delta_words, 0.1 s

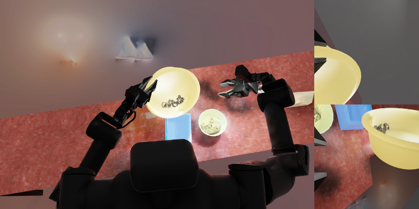R 296 1124 457, -71 69 12, 23 8 97, 44. L -25 1016 452, 60 16 79, 79 8 -61, 18. Camera 1280, 0 95 32, 100 1 0

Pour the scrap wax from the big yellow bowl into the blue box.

R right 0 open 1 L up 1 near 1 tipaway 0 close 18
